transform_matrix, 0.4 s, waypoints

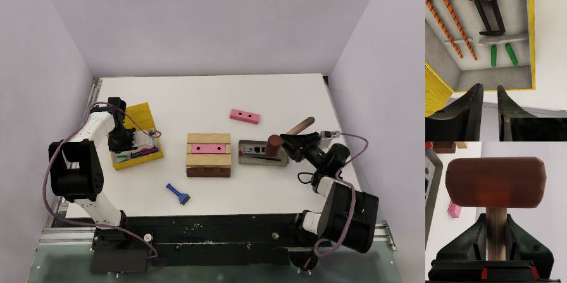R 302 -262 167, 84 54 -10, 9 5 100, 25. L 323 356 75, 10 2 -99, -99 -6 -10, 19. Camera -177 -4 944, 52 0 -85, -1 -100 0
right matrix: -0.539 0.086 0.838 0.302 0.843 0.050 0.536 -0.262 0.004 0.995 -0.099 0.167; gripper: 0.025
left matrix: 0.062 -0.993 0.101 0.323 -0.998 -0.061 0.017 0.356 -0.011 -0.102 -0.995 0.075; gripper: 0.019

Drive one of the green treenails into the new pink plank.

right matrix: -0.540 0.082 0.838 0.302 0.842 0.050 0.537 -0.263 0.002 0.995 -0.097 0.168; gripper: 0.001
left matrix: 0.065 -0.993 0.098 0.323 -0.998 -0.065 0.004 0.355 0.003 -0.098 -0.995 0.049
